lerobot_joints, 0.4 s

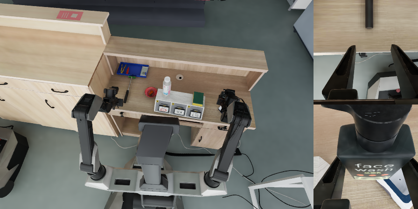R joints -13 123 -48 -57 2 0, 486 -442 170, 88 -19 -44, -21 -98 -1, 62. L joints -7 118 -52 -25 2 0, 443 273 140, 67 -7 -74, -10 -100 0, 44. Camera -152 -27 1104, 51 3 -86, 6 -100 -1
{"right_j1.pos": -12.9, "right_j2.pos": 122.9, "right_j3.pos": -47.6, "right_j4.pos": -57.2, "right_j5.pos": 2.0, "right_j6.pos": 0.4, "right_grip.pos": 59, "left_j1.pos": -7.3, "left_j2.pos": 117.9, "left_j3.pos": -51.9, "left_j4.pos": -25.0, "left_j5.pos": 2.4, "left_j6.pos": -0.2, "left_grip.pos": 42}

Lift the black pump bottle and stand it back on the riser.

{"right_j1.pos": -3.2, "right_j2.pos": 120.5, "right_j3.pos": -50.2, "right_j4.pos": -52.5, "right_j5.pos": -6.0, "right_j6.pos": 3.1, "right_grip.pos": 20, "left_j1.pos": -7.3, "left_j2.pos": 117.9, "left_j3.pos": -51.9, "left_j4.pos": -25.0, "left_j5.pos": 2.4, "left_j6.pos": -0.2, "left_grip.pos": 43}
